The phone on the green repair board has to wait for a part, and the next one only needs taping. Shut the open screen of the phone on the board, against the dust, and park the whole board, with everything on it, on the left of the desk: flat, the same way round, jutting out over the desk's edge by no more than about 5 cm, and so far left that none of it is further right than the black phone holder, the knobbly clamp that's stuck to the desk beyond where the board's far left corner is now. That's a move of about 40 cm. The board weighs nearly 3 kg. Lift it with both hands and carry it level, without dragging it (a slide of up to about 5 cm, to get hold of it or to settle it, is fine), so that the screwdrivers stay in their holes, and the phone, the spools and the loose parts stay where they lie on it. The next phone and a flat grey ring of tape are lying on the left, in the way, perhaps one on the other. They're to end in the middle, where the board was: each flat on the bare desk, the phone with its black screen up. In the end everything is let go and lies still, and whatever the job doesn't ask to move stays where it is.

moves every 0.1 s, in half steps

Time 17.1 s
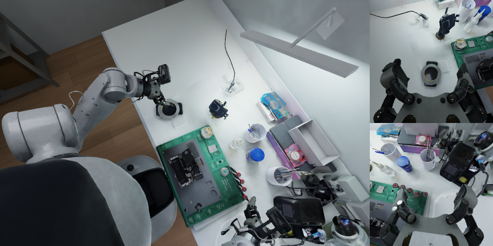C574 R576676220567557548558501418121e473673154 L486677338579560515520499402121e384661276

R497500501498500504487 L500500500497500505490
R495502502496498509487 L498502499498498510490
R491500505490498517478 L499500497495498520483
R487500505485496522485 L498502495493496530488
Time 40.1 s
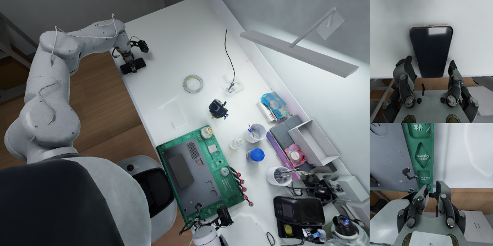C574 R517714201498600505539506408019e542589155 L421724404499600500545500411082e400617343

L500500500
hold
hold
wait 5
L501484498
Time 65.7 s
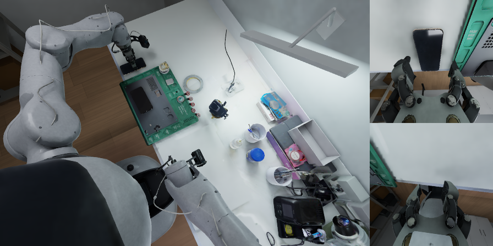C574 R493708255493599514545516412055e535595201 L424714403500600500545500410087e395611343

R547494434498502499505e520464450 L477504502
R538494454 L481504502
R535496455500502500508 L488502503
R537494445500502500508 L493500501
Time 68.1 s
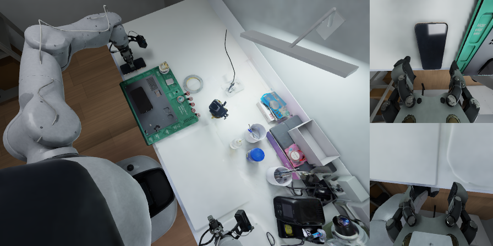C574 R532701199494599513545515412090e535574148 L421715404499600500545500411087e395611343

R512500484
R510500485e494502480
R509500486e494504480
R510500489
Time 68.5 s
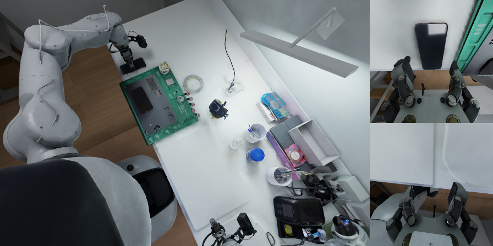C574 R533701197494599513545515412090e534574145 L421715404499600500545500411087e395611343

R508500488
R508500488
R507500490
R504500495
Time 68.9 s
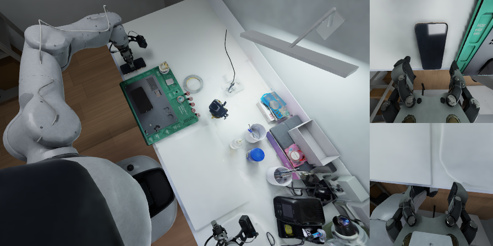C574 R535701195494599513544515412090e534574144 L421715404499600500545500411087e395611343

hold
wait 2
L502514501
L502524501
L503520499
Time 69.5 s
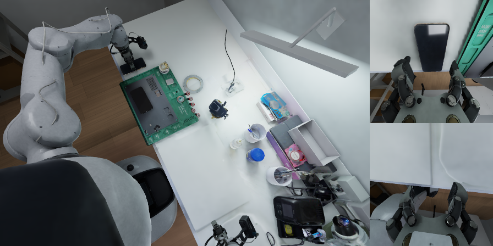C574 R535701195494599513544515411090e534574144 L421718404499600500545500411087e396613342

L502516501
L502518501
L503518499
L503514499
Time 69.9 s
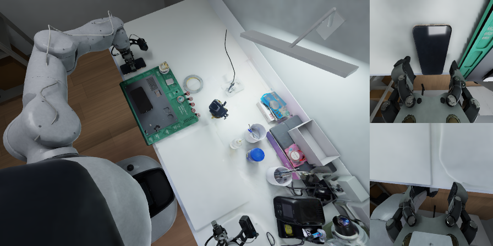C574 R535701195494599513544515411090e534574144 L421721404499600500545500411087e398616342

L502512501
L503512499
L503508499
L503508499
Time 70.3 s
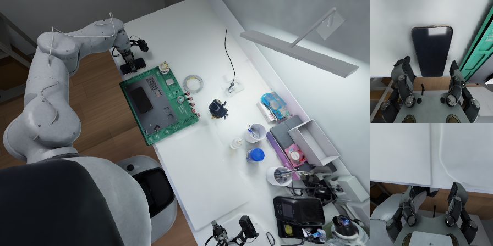C574 R535701195494599513544515411090e534574144 L421723404499600500545500411087e399617342

L502510501
L503508499500502500460
L503502499500502500460
L501500498500500500460
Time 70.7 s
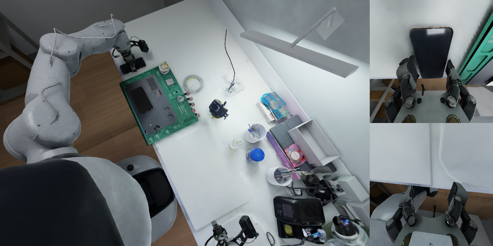C574 R535701195494599513544515411090e534574144 L421724404499600500545500411069e399618342

L501500498500500500460
L500500500500500500460
L500500500500500500460
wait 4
L500484500
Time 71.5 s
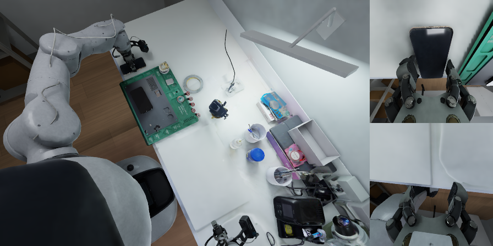C574 R535701195494599513544515411090e534574144 L421724404499600500545500411069e399617342

L500468500
L506440492
L515422478
L525436461500506500490
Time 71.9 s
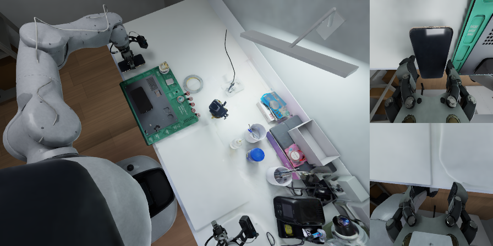C574 R535701195494599513544515411090e534574144 L423712401499600500545501411069e393608342

L532460447500508500490
L535476441498508499490
L532486442500510500490
L537494440500510500490
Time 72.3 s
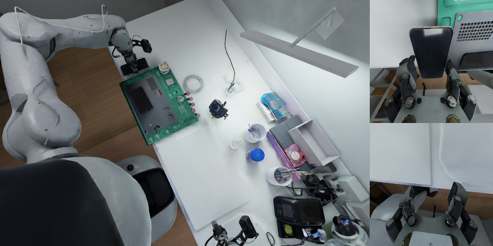C574 R535701195494599513544515411090e534574144 L430708390499600501540501409069e388600341

L541498433497512501490
L527498457498510499490
L528498460500510500490
L532498451502510501490
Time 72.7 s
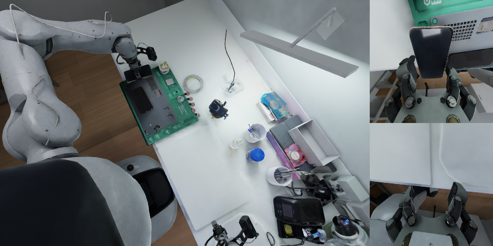C574 R535701195494599513544515411090e534574144 L436708380498600500534501406069e387598341

L544500435498512499490
L529500458500508500490
L531498459501510498490
L538498449501512498490
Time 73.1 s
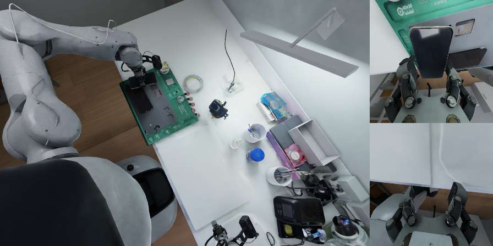C574 R535701195494599513544515411090e534574144 L442708370498600501527501404069e387598341

L545498437498512499490
L531498457498508499490
L534498456499510497490
L538498449503510499490
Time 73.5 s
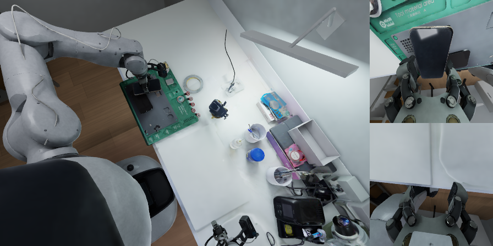C574 R535701195494599513544515411090e534574144 L449708360498600501521501402069e388599341

L547500434500512500490
L532498456498510499490
L533498458499508497490
L536498448501506498490
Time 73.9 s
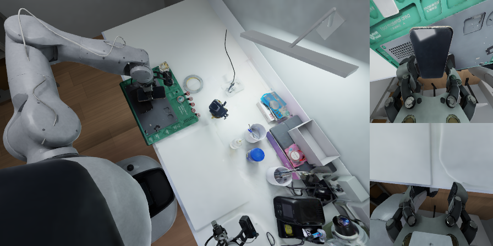C574 R535701195494599513544515411090e534574144 L455708351498600501515501401069e390603342

L544500430499508497490
L530498455498506499490
L530498457e507534499
L534498447e510542498
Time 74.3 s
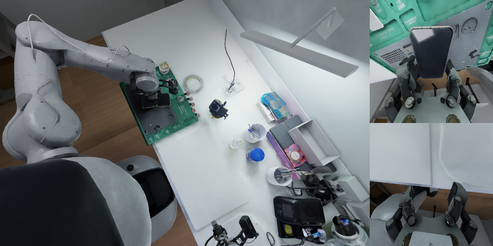C574 R535701195494599513544515411090e534574144 L461708341498600501513501401069e393608342

L537502427
L523502451
L527500453
L531500444
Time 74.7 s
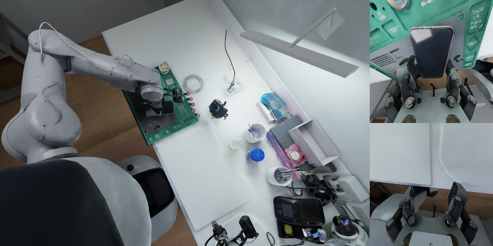C574 R535701195494599513544515411090e534574144 L467708330498600501513501401069e396615342

L539500428
L527498453
L527498453
L531500444
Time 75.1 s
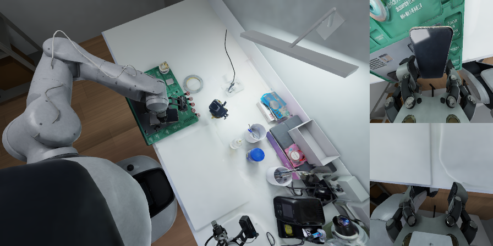C574 R535701195494599513544515411090e534574144 L472708320498600501513501401069e401623341

L537500427
L526498450
L525498452
L530500446e547518498
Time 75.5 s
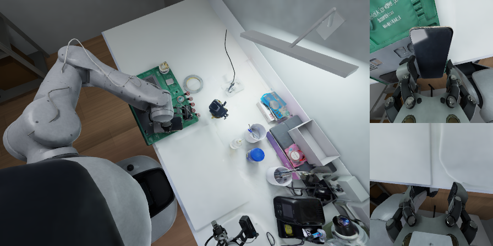C574 R535701195494599513544515411090e534574144 L478709309498600500513501401069e408629340

L536500429e560520495
L526498455
L530500457
L538504449
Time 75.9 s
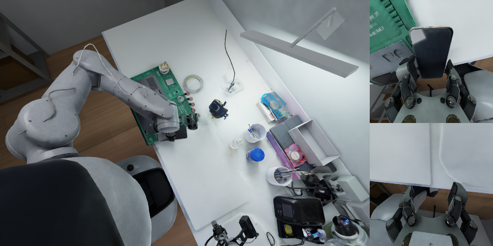C574 R535701195494599513544515411090e534574144 L483709298498600500513501401069e418633338

L544506435e572516488
L530504461e552496498
L535506468
L548510461
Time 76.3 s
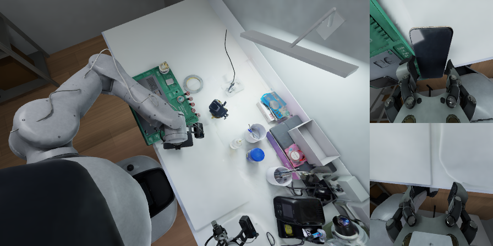C574 R535701195494599513544515411090e534574144 L491711289498600500513500401069e429635336

L554512448
L536508466e553498487
L537508469e553492486
L548512465
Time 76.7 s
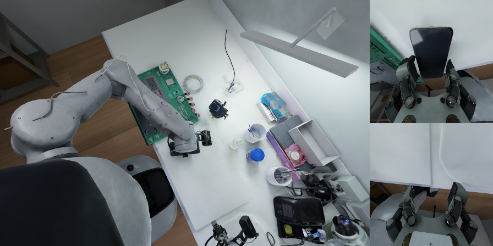C574 R535701195494599513544515411090e534574144 L499713281498600500512500401069e440637331

L556512452
L538510467
L530514474
L528520478e538494481
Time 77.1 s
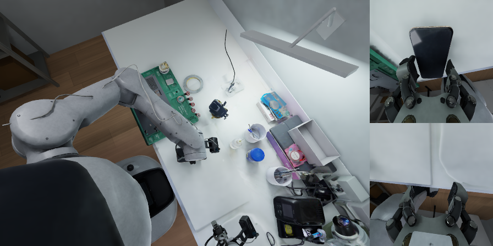C574 R535701195494599513544515411090e534574144 L507716275499600500512500401069e448639326

L527520475e537492482
L523514484
L514508489
L508512493
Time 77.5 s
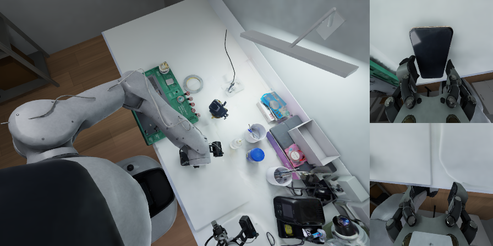C574 R535701195494599513544515411090e534574144 L511719272499600500512500401069e453639322

L504516497
L502516496
L502512496e510494498
L502510496e510492498
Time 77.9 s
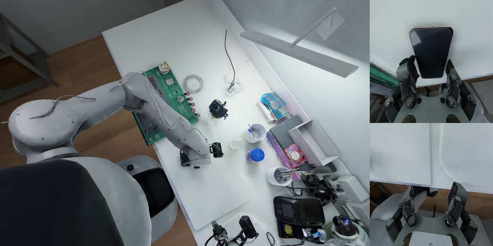C574 R535701195494599513544515411090e534574144 L511722271499600500512500401069e454639321

L503510499
L503510499
L501510498
L500506500500502500516
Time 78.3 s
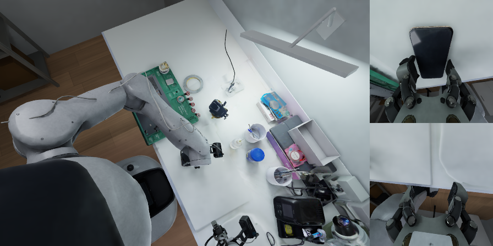C574 R535701195494599513544515411090e534574144 L511723271499600500512500401069e455639321

L499502497500502500516
L499500497500500500514
hold
hold
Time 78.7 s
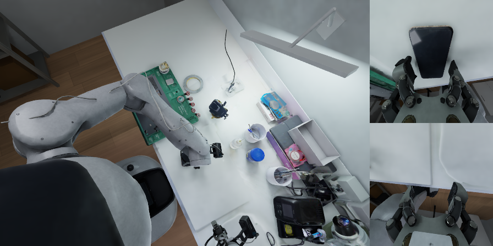C574 R535701195494599513544515411090e534574144 L511724271499600500512500401083e455639321

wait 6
L501486503
L500470504
L501442525500498500486
L502424543500496500486
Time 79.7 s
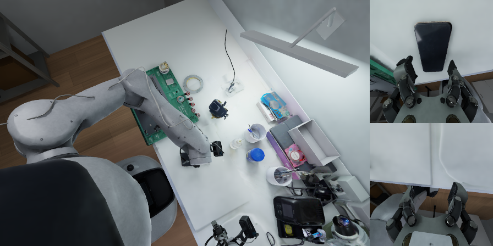C574 R535701195494599513544515411090e534574144 L511716273498600500512500401075e454635325

L507416570501494498480
L505418582501494498487
L503418590501492498478e470428554
L503418590501492498484e470424550
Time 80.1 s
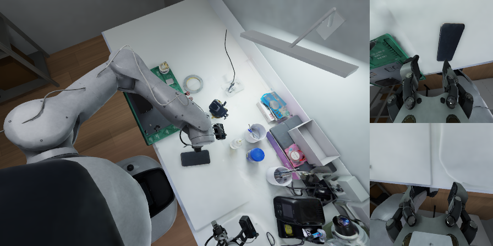C574 R535701195494599513544515411090e534574144 L511700289498600500517500401050e449624334

L503424597503490499490
L500430598501488498500
L498452588501484498500
L493472579500480500500e466458524
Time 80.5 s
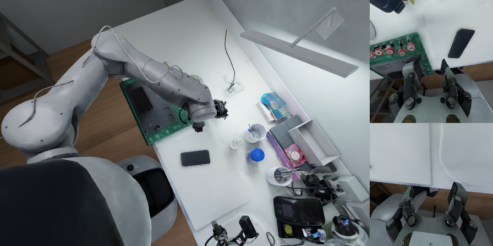C574 R535701195494599513544515411090e534574144 L511688306499600500526500404044e442614341

L489482574499480502500e469460518
L495488553503488499500
L495494548501488498500
L489498559500482500500
